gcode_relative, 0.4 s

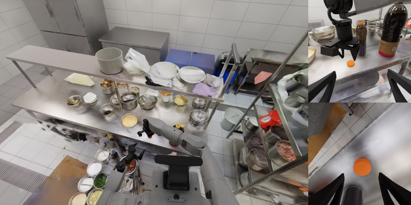R 628 166 63, -2 0 -100, 81 59 -2, 60. L 450 216 157, 82 -56 -14, -56 -83 0, 89. Camera -53 79 1251, 68 4 -73, 6 -100 1

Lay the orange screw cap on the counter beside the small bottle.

T1 G91 G1 X3.1 Y0.7 Z47.1 A0.2 B-0.1 C0.0 S62.0
T2 G91 G1 X0.0 Y0.0 Z0.0 A0.0 B0.0 C0.0 S90.0
